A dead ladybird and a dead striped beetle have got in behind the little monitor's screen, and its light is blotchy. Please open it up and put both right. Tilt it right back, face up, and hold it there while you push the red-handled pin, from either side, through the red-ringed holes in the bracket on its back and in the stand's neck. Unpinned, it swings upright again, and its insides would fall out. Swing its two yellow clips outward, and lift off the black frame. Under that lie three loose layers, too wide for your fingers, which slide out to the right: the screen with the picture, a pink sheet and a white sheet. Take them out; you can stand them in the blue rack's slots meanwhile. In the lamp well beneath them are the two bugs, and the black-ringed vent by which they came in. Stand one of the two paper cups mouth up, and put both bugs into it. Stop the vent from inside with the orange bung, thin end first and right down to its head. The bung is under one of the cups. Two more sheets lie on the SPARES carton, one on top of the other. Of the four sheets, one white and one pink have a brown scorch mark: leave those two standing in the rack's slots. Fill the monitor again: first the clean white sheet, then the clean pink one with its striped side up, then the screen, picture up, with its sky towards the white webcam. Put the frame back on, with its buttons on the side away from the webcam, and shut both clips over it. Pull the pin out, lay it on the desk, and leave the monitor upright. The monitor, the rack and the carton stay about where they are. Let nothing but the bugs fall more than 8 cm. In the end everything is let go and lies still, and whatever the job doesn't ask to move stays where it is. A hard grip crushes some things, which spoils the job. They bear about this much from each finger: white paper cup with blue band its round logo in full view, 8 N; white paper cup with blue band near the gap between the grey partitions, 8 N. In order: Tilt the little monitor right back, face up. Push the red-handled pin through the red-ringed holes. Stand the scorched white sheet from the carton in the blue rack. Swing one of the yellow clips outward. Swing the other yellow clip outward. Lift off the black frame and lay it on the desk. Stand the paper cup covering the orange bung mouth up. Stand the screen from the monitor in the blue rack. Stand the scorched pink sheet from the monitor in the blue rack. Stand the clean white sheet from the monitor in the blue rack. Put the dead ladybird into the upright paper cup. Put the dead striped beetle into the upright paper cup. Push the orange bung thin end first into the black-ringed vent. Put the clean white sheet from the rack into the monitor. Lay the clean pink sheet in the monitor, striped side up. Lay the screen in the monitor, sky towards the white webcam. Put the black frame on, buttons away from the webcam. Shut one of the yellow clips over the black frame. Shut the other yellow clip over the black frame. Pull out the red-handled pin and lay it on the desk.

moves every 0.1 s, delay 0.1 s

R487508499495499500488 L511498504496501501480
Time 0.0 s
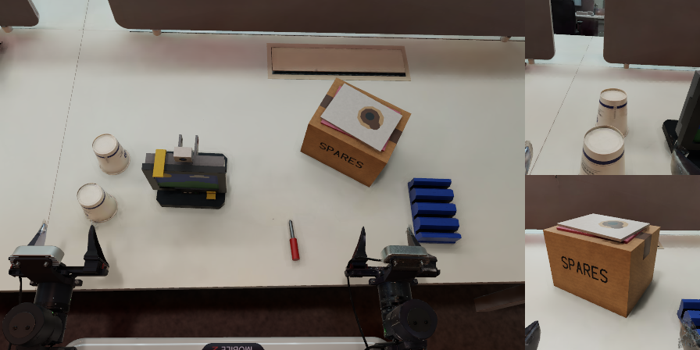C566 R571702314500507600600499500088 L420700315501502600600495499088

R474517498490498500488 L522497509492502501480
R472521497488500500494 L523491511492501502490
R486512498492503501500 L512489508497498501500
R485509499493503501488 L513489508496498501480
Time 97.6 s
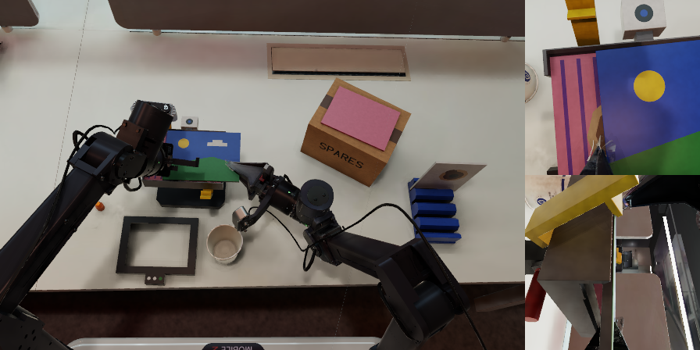C566 R494699344414501551500400501005 L461697347507588548599499487000

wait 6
R509491500
R518482499
R528476497499502499495
R531477494498504497495
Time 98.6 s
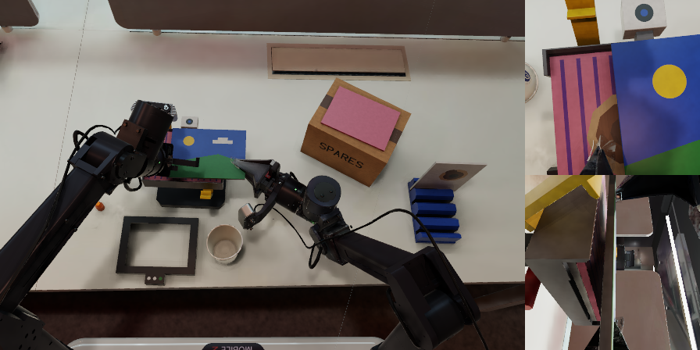C566 R498695344415502552499400503005 L461697347506588548599500487000

R526485493497503497495
R527490491494506494495
R531492488491509491495
R525493491494508493495
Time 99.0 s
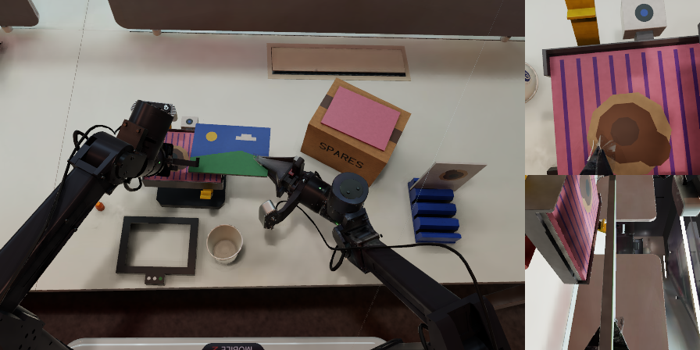C566 R511687341420512559493401511005 L461697347506588548599500487000

R526496493493509492495 L496495502500495500500
R530494491491510491495 L492491503500490500500
R523491493494508494495 L491494502499491501500
R524494492494508493495 L479502505499495502500
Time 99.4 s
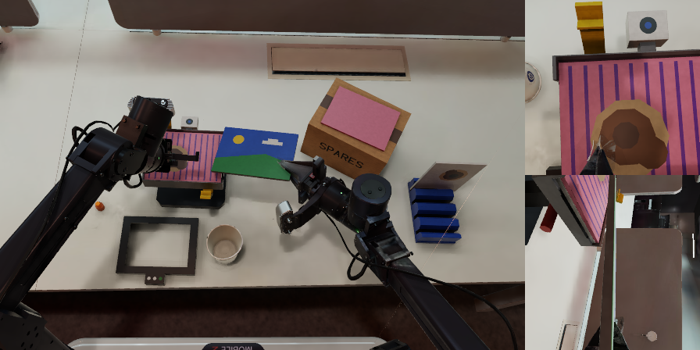C566 R521684338429525566486403521005 L460694348504587549600498494000

R530497489491510491495 L468506509499498502500
R523495492494508494495 L474505507
R523497491494508493495 L491505503
R529499489491510491495 L500509500
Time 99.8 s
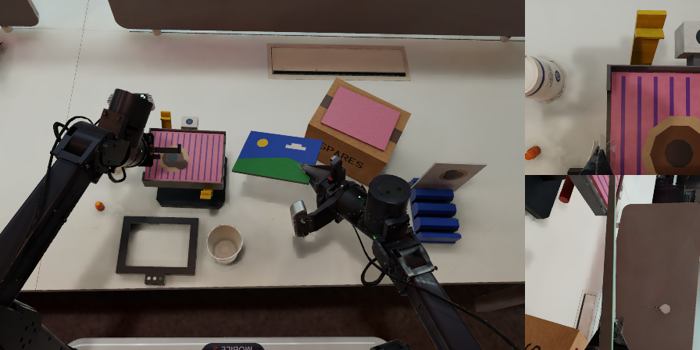C566 R530683335440539570479408533005 L451697351501588548600500498000

R523496492494508493495 L500507500
R523498490493508493495
R529501487491510491495
R522499490494508493495
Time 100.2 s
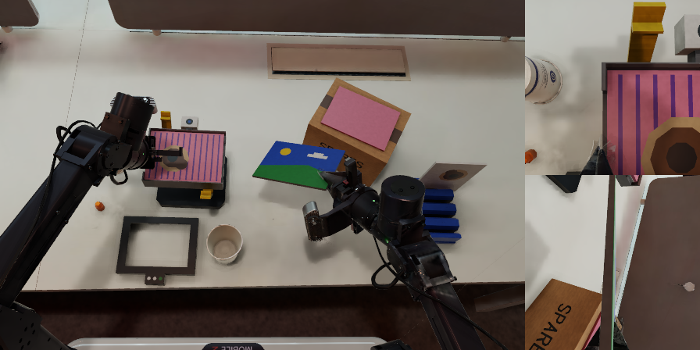C566 R541682331454552572475415546005 L452699351502588547600500497000

R523501490493508493495
R528502487491510491495
R535501484490513489495
R535502483489513489495
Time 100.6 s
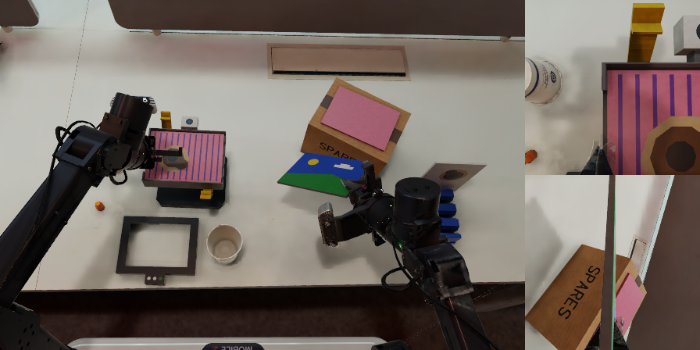C566 R551682326470564571473423558005 L452699351502588548600500497000

R535504483488513489495
R535504484488513489495
R535505485488513489495
R535506487489513489495
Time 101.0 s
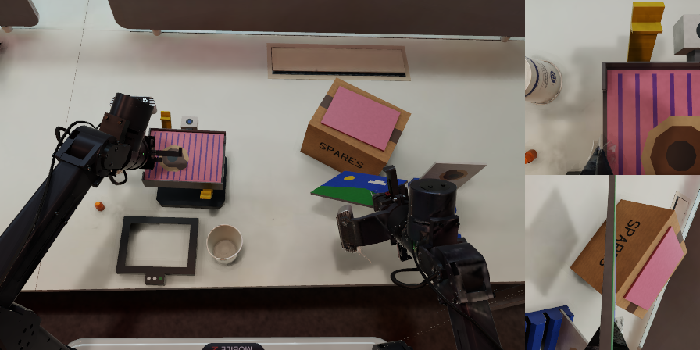C566 R563683321489576565474435572005 L452699351502588548600500497000

R535507489489513489495
R535508491488513488495
R535508493488513488495
R535509494488513489495
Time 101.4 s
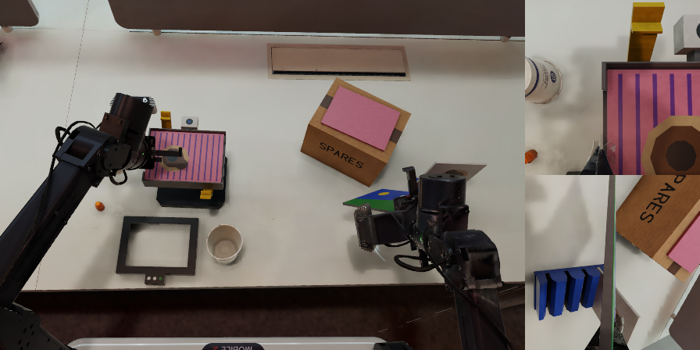C566 R576685317511584553479450584005 L452699351502588548600500497000

R536510497488514489495
R536512499488514488495
R535512500489514488495
R535511500489514488495
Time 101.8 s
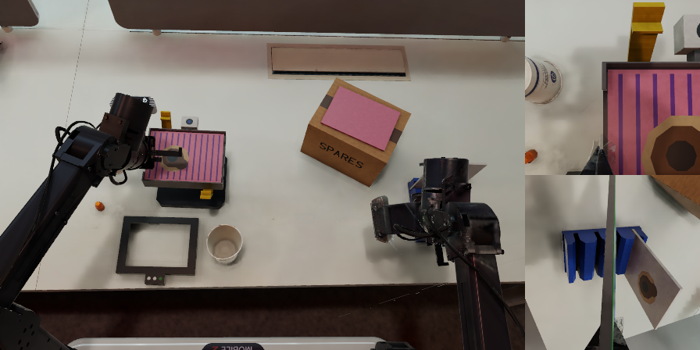C566 R589689317531588536489466593005 L452699351502588548600500497000

R535510502489513489496
R535510503489512489496
R530508507490508492495
R524505510492504495495
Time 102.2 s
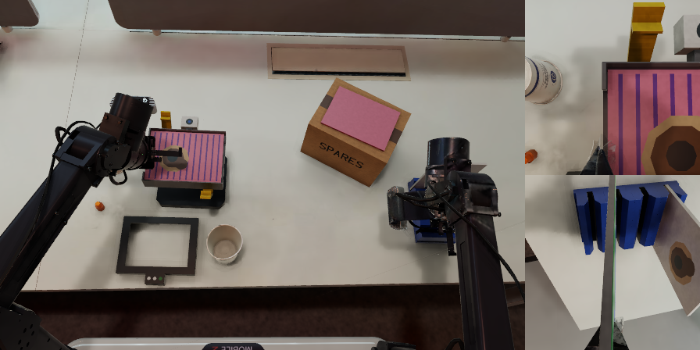C566 R602694320547587516502481598005 L452699351502588548600500497000

R519503509493502497495
R512502504495501497495
R509501502496500498495
R509501503496499498495
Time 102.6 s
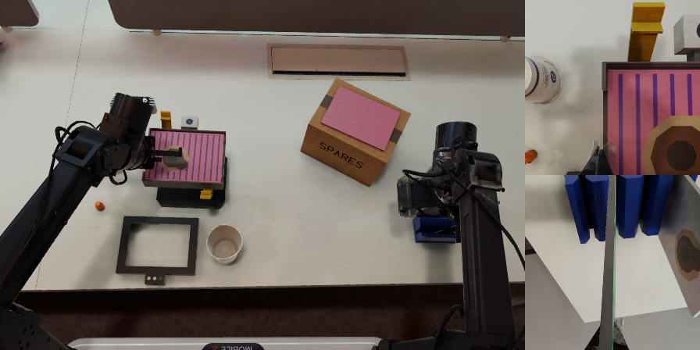C566 R606695324548587511504486599005 L452699351502588548600500497000

R510502504496499498495
R509502504496500498495
R508501504497500498495
R508501503496500498495
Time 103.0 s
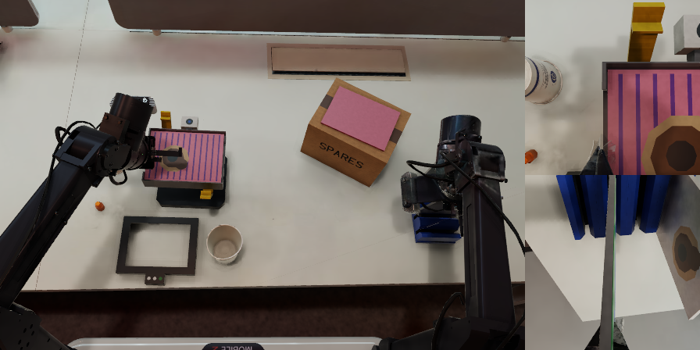C566 R609695326548587509503488599005 L452699351502588548600500497000

R508501502496500498495
R507500501496499498495
R505500498497499499495
R504500497
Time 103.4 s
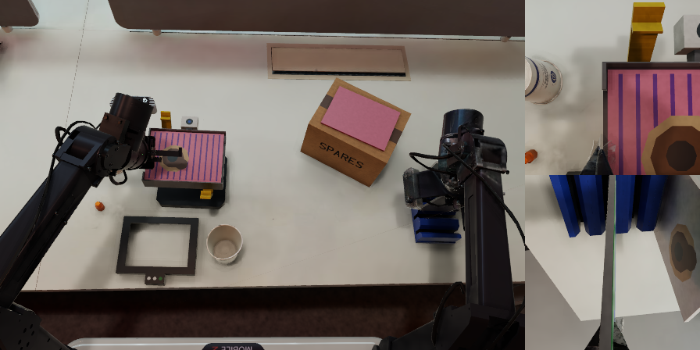C566 R610696328548587507503490599005 L452699351502588548600500497000

R503500497
R502500497
R501500497
R501500497
R501500497
R501500498
R501500498
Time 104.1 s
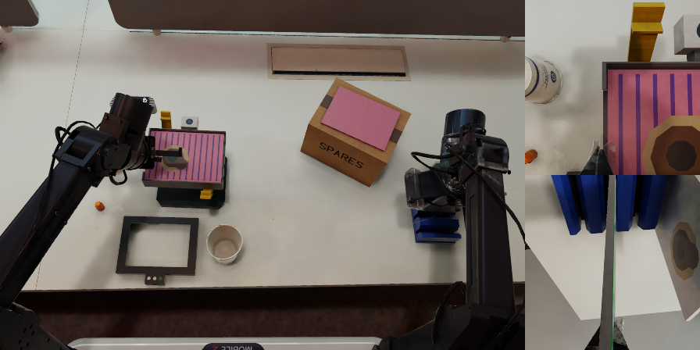C566 R611696328548587507503491600005 L452699351502588548600500497000

R501500498
R502501498
R501501498
R501500498
R503505498497501499495 L506500497500501500500
R505510498496501499495 L513500495500503500500
R505513499494501500495 L517500493500505500500
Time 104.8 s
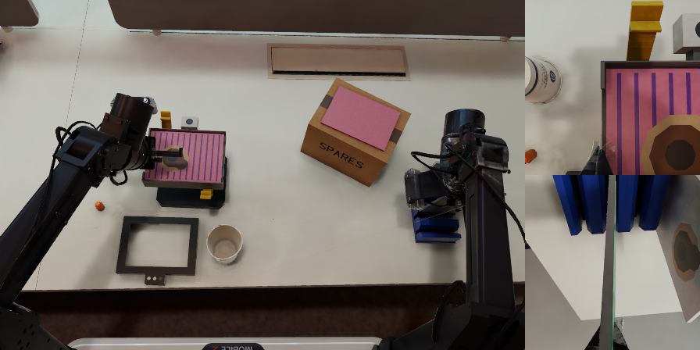C566 R611696328548587505503492600005 L452699350502588548600500496000

R505513501494501500495 L518500493500505499500
R503508501496500499495 L512500495500503499500
R502506501497500499495 L511500496500503499500
R503506501497500499495 L511500496
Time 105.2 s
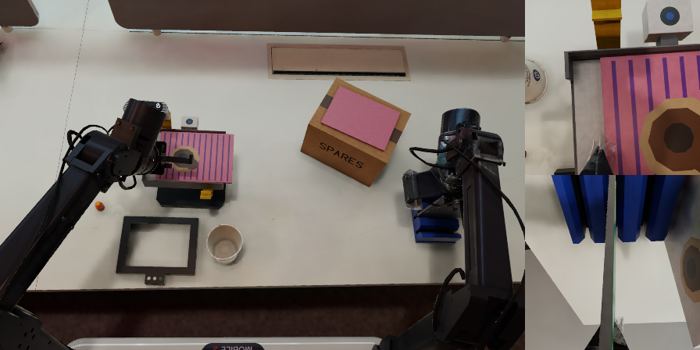C566 R612701329547588500504497600005 L458699348505588548600500491000

R503508501497500499495 L512500496500503499500
R502505500 L509500497
R502505500497500499495 L505500499
R503507501496500499495 L504500500
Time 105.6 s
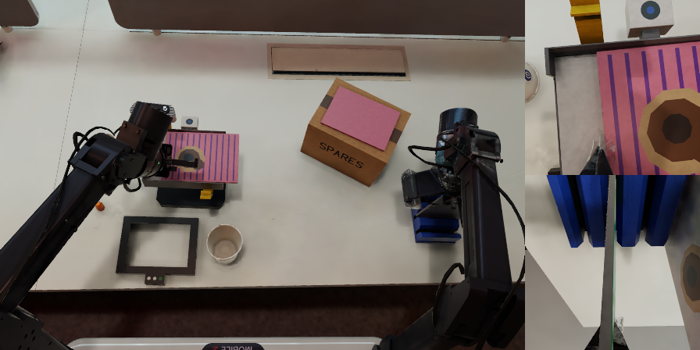C566 R612703329547588499504499600005 L460698347506588548599500488000

R503508501496500499495 L503500500
R502506500497500499495 L503500500
R502503499 L503500500
R502501499 L503500500
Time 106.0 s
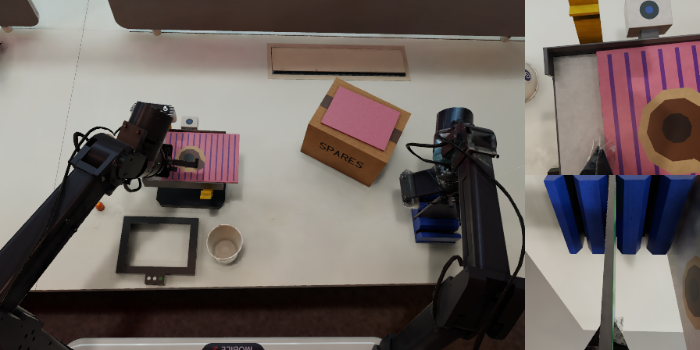C566 R612705330547588496504502600005 L460698347506588548599500488000

R502501499 L503500500
R502501499 L502500500
R502501499
R502501499
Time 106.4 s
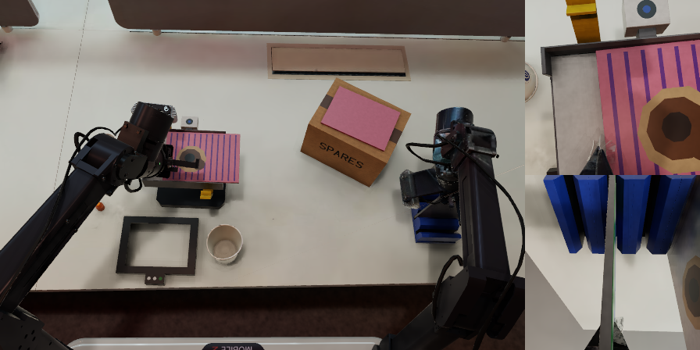C566 R612705330547588496504503600005 L461698347506588547599500488000

hold
hold
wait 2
R500500499499500500519
R500500499499500500519
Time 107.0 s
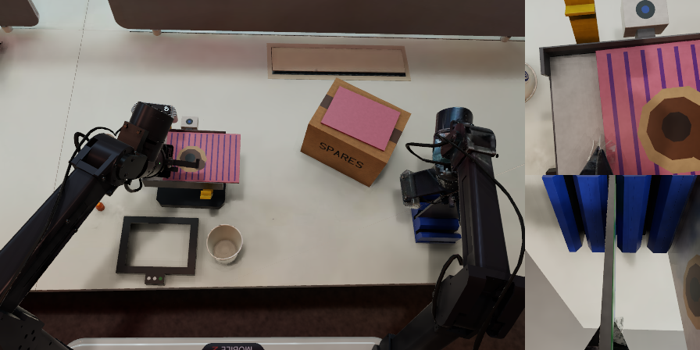C566 R613706330548588495504503600009 L461698347507588547599499487000

R499500499499500500514
hold
hold
hold
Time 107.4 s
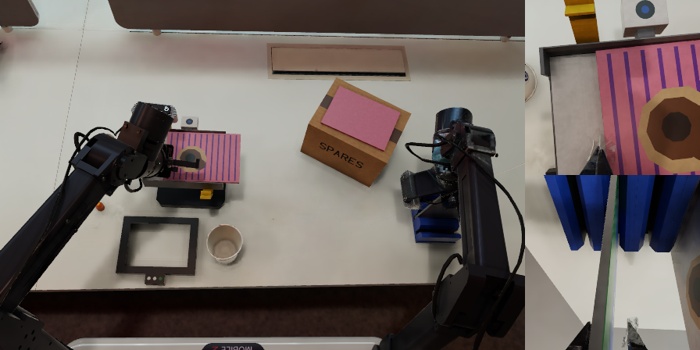C566 R613706330548587495504504600023 L461698347507588547599499487000

hold
R492487501505500501500
R485475502509500501500
R476473503513497503500
R472480502513495506500
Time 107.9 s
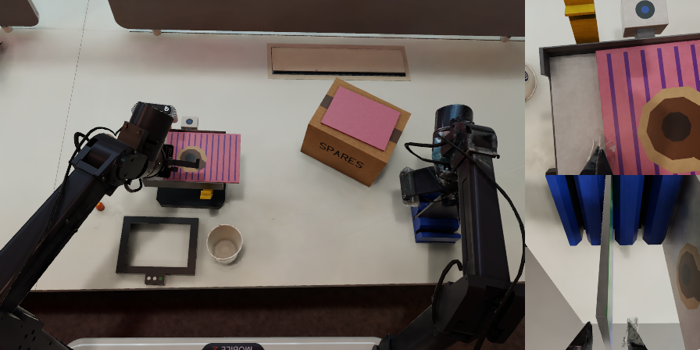C566 R609699330548588503503495600023 L461698347507588547599499487000

R467493503512492509500
R463500506513489511500
R460502508514487513500
R460501509515487513500
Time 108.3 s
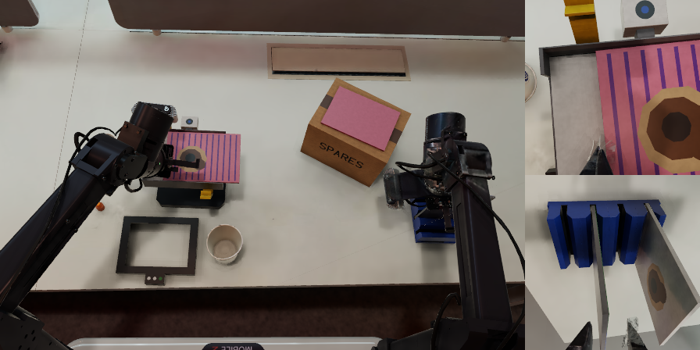C566 R598697330537591519494482598023 L461698347507588547599499487000

R460501509514486513500
R460501509514486512500
R460500509515486512500
R460499509515486513500
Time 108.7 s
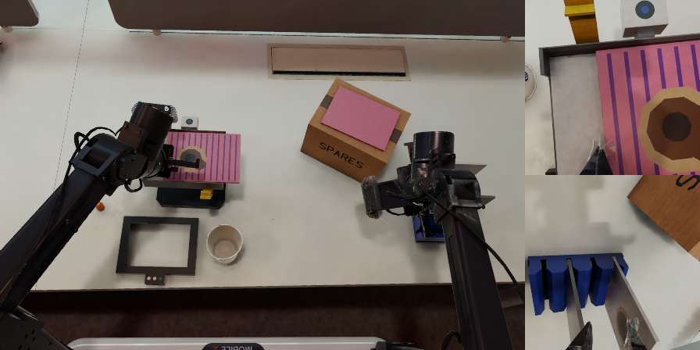C566 R581699332516590540481463591023 L461698347507588547599499487000

R460498510515486513500
R459498509515486513500
R458498509515486513500
R459497509515486513500
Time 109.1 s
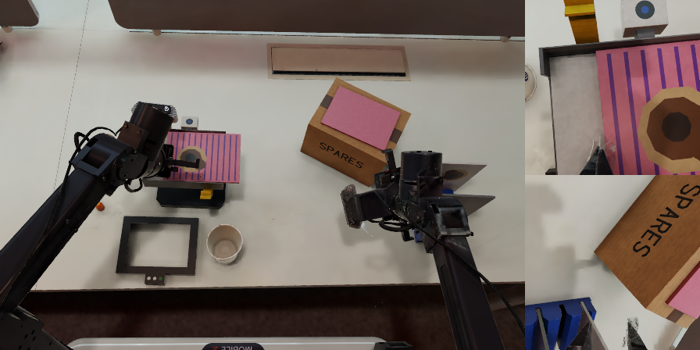C566 R569699333498585553474448581023 L461698347507588547599499487000

R459496509515486513500
R458495509515486513500
R457495509515486514500
R458494508516486514500
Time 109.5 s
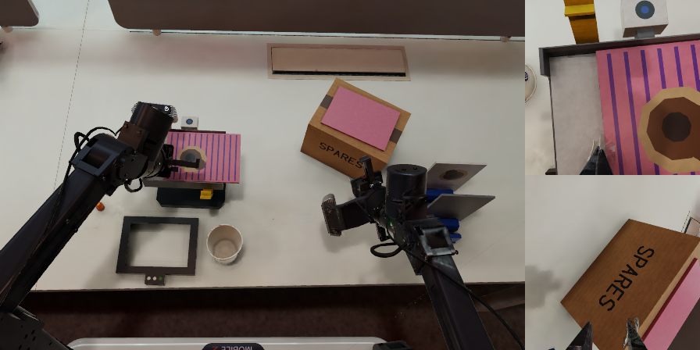C566 R553701334474572564470431565023 L461698347507588547599499487000

R458493507516487514505
R458492507516486514505
R458491507516486515500
R458491507516486515500
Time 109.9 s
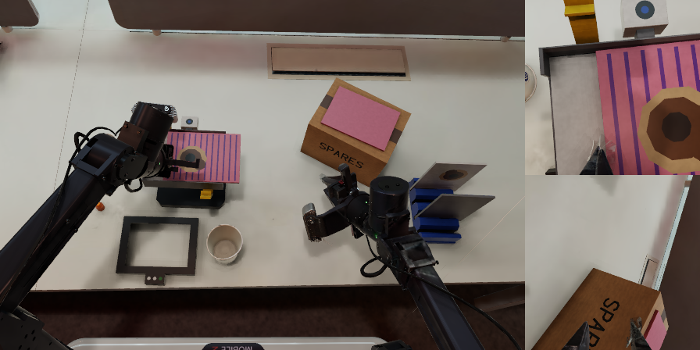C566 R540702335455558568472418550027 L461698347507588547599499487000

R458491506516486514500
R459491505516486514500
R459489505516486514500
R459489504516485514500
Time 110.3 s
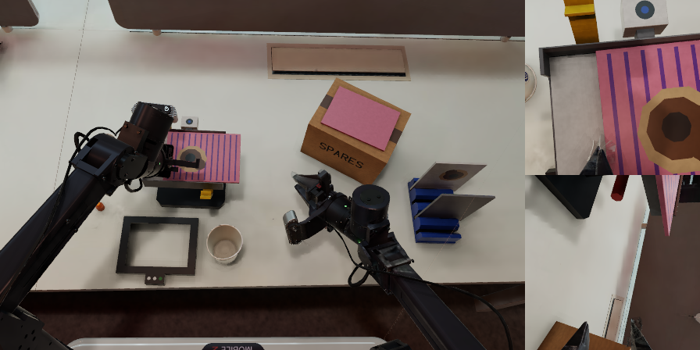C566 R524703337434536566480407530027 L461698347507588547599499487000

R462488503515486513500
R468488501514488512500
R474488500512490510500
R484489499508494507500
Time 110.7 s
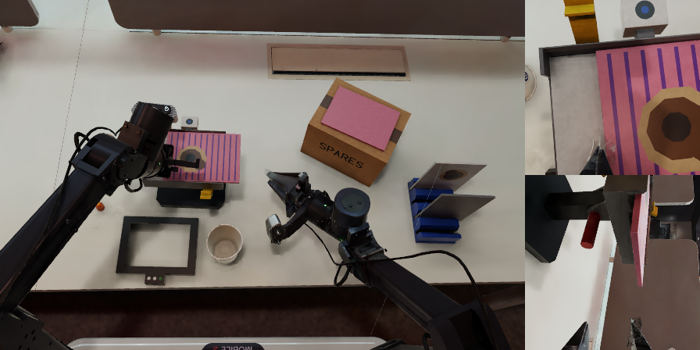C566 R513702339423520561488402517027 L461698347507588547599499487000

R487491498507495506500
R487493498506495506500
R487494498506494506500
R489492498506495505500
